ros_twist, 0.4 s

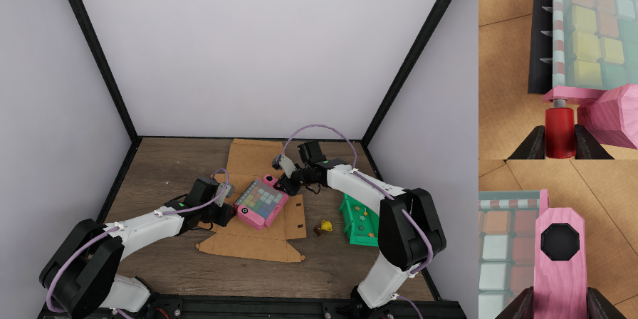R 389 -98 118, 35 53 -78, 82 -57 -2, 30. L 284 72 89, 41 -59 -70, -53 -78 35, 17. Camera -130 48 804, 68 0 -73, 2 -100 1

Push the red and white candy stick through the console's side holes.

right_twist: {linear: {x: 0.000, y: 0.000, z: 0.000}, angular: {x: 0.00, y: 0.00, z: 0.00}}
right_gripper: {position: 0.000}
left_twist: {linear: {x: 0.002, y: 0.001, z: 0.000}, angular: {x: 0.00, y: 0.00, z: 0.00}}
left_gripper: {position: 0.000}
